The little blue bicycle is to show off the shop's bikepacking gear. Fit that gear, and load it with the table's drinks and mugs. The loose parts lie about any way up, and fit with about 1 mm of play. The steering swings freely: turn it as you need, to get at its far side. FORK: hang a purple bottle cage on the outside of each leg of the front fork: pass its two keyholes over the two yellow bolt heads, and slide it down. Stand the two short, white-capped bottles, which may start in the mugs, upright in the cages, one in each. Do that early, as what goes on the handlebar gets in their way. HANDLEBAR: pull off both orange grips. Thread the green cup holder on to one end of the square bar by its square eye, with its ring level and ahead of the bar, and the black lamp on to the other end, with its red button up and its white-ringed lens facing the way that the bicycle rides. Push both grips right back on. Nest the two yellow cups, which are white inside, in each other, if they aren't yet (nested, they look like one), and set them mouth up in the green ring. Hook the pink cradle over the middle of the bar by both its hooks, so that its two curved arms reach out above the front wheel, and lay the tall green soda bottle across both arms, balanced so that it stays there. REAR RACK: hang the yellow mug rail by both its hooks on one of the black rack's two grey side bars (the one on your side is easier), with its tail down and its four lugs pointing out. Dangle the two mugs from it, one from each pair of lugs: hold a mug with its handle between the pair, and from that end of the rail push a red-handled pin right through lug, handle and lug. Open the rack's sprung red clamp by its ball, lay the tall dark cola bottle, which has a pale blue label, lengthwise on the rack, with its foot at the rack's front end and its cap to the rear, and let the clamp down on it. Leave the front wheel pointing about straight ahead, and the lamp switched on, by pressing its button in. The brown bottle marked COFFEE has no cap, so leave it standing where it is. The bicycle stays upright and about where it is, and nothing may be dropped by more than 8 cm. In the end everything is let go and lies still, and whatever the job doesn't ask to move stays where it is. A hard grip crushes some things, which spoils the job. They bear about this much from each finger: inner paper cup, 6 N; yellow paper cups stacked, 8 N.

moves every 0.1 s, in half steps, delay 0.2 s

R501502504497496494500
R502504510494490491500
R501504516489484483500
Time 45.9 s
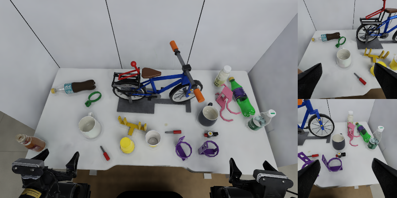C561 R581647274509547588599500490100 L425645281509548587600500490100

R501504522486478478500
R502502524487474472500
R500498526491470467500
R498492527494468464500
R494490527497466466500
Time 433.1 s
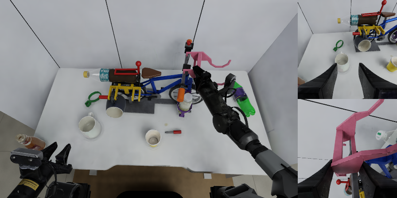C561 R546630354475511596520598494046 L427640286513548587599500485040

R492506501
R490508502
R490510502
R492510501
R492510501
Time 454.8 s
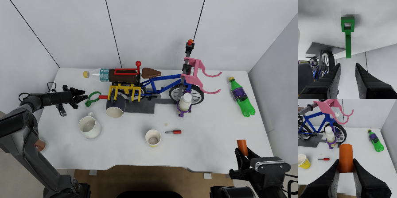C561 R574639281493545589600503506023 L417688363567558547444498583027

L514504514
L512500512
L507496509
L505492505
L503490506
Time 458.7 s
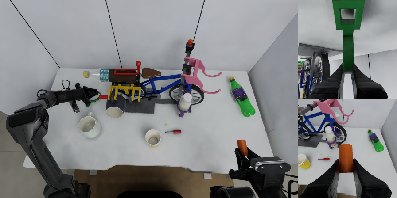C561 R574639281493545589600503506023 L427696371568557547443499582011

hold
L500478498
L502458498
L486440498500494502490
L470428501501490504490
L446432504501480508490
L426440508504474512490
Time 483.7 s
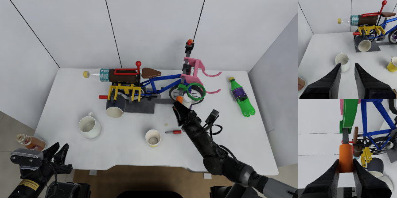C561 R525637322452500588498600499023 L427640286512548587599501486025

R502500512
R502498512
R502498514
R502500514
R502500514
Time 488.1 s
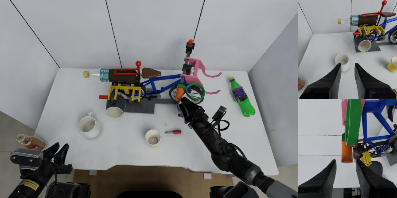C561 R532637324451499587498600500037 L427640286512548587599501486025

R505504483
R504504487
R503504491
R501506492
R501506494
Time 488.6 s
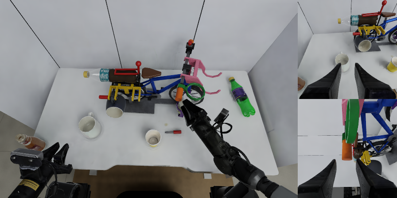C561 R533637322451499587498600500037 L427640286512548587599501486025

R501504494
R501502494
R501502496
hold
hold
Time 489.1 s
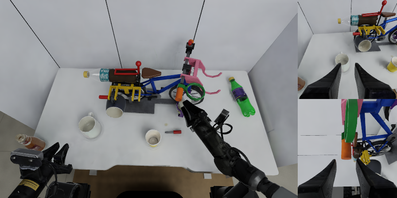C561 R533637321451499587498600500037 L427640286512548587599501486025

hold
hold
R498488502503500493500
R498478502508500489500
R502466502514502484500
R507456503515504481500
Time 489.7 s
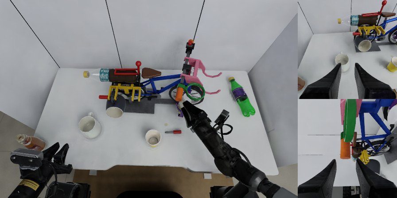C561 R533637321451501587501600500037 L427640286512548587599501486025

R513454504517506479500
R519456503515508477500
R529458502514510473500
R539458502514512472500
R554458506513516466500
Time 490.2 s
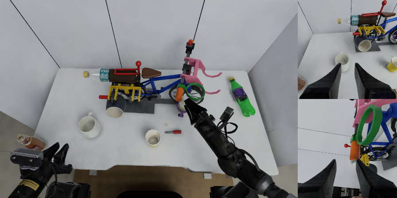C561 R535631321452499588515598509037 L427640286512548587599501486025

R564460506510520462500
R570466509508522458500
R573472513504522459500
R572480519499522458540
R570486523495522458540
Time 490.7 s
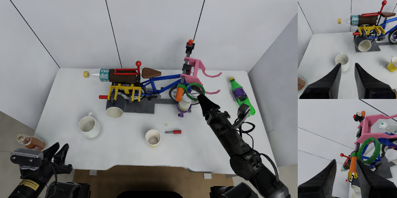C561 R548624322465504594544589512037 L427640286512548587599501486025

R569492530493520457532
R566496534493518455513
R565504542489516453500
R564512549486514452500
R565520553482512452500
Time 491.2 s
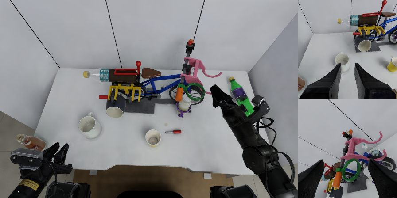C561 R561621326480514597566575503084 L427640286512548587599501486025

R567524554482508452500
R568530556481506454500
R568534556479504457500
R547524541485502472500
R547528539484502474500
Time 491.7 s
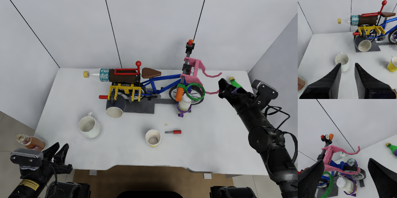C561 R574626336495531595587548489084 L427640286512548587599501486025

R553530542483502472500
R546526537486502476500
R550534537483498472500
R557540540481496471500
R552536536482496473500
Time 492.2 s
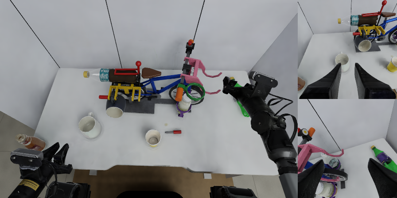C561 R585634344503543590595527484084 L427640286512548587599501486025

R552542534482496476500
R556546536480496477500
R554546532480496477500
R553550530478494479500
R557554527478492479500
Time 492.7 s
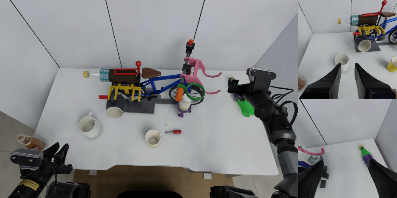C561 R595643351509554584599507485084 L427640286512548587599501486025

R557554526478492479500
R556558524479492483500
R556562524477492485500
R558568521477488483500
R539546516484492490500
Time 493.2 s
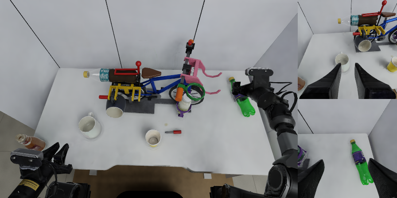C561 R606655355512565575599492491084 L427640286512548587599501486025

R538548512485492492500
R541554514483492493500
R551568512478490491500
R536552509485492494500
R535554507485492496500
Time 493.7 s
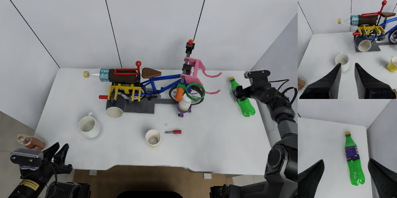C561 R614667358512574566599484501084 L427640286512548587599501486025

R538562508483490497500
R544574507482490499500
R531554505486494500500
R525550506488494502500
R522548509490496504500
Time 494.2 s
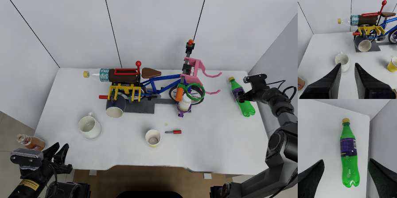C561 R620680358510581557598481511084 L427640286512548587599501486025

R522552509490496504500
R519548507492496503500
R513530506
R512524510
R510520513
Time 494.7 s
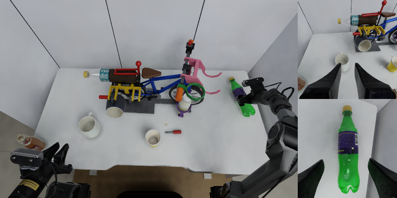C561 R623689359507585552597483516084 L427640286512548587599501486025

R508520515
R510518515
R511516517
R511516519
R511516517500502502500
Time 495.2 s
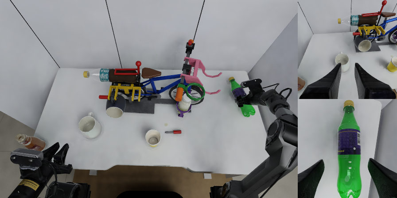C561 R624693360506585552597484517084 L427640286512548587599501486025

R508510515
R506506511
R503504508
R503504506
R503504506
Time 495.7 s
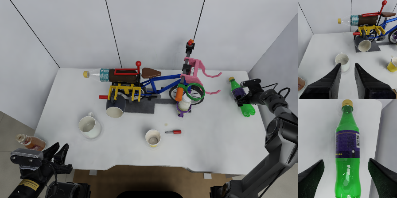C561 R625695361506585552597483516084 L427640286512548587599501486025

R503502506
R503502504
hold
hold
hold
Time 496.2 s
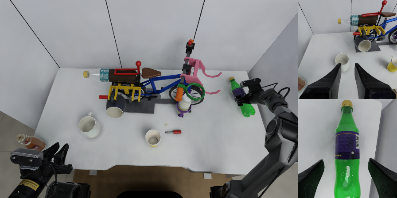C561 R625695362505585552597484517084 L427640286512548587599501486025

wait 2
R503512506
R504524514
R505532519
R507530521
R505522521
R504512515
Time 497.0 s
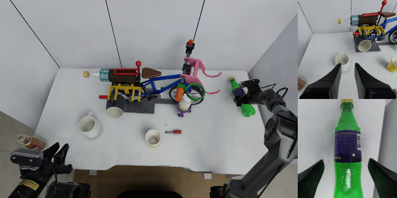C561 R625701364504586551598486515084 L427640286512548587599501486025

R502508514501500496500
R502508514
R502510516
R502512514
R502512514501498494500
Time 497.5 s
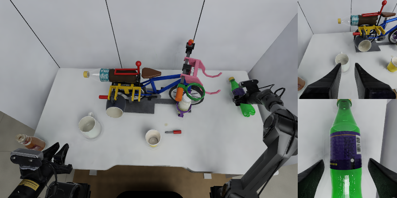C561 R626704366505586551598487514084 L427640286512548587599501486025

R500508512501496494500
R500502510501496496500
R499500508
R499498506
R499498504
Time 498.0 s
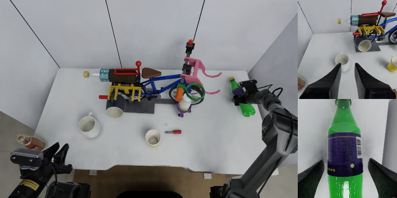C561 R627706367505586551598486514084 L427640286512548587599501486025

R499498504
R499498504
R498498502501498496462
R500498502500500498462
R500500500500500498477
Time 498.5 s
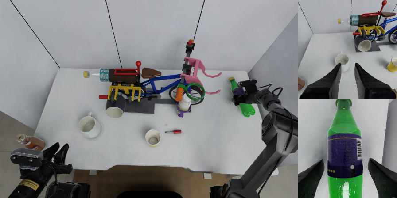C561 R627705368506586551598485514070 L427640286512548587599501486025

R502500498500500500490
R502500498500500500492
R502500498500502500492
R500500498500500500492
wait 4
R500478500
R500456500
R496432501502502502490
R494408503505504503490
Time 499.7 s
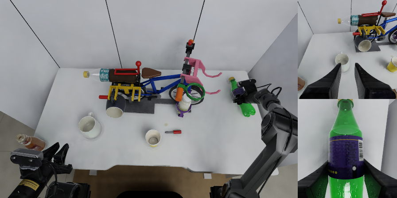C561 R626705368506586550598485515055 L427640286512548587599501486025

R483384509509510509490
R474366514514516514490
R460360518517520518490
R450360518520522521490
R445364511520522523490
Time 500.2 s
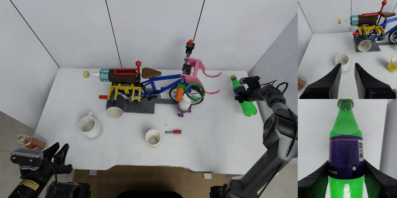C561 R621692365501588548599494509055 L427640286512548587599501486025

R442366507518522525490
R441368501518522527490
R439372497517522528490
R441370495518522527490
R442370493518520527490
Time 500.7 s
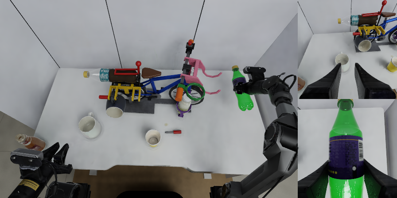C561 R610673364494585553599511495055 L427640286512548587599501486025

R444368493519520529490
R444366491517518530490
R443364495519516529490
R439360497519516531490
R433362500519514531490
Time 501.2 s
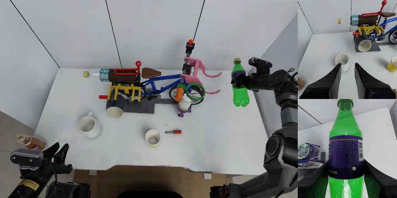C561 R600656360485581557594529482055 L427640286512548587599501486025

R427364501519512533490
R419372503518508536490
R413378503516506536490
R410392504514504536490
R407402502513502534490
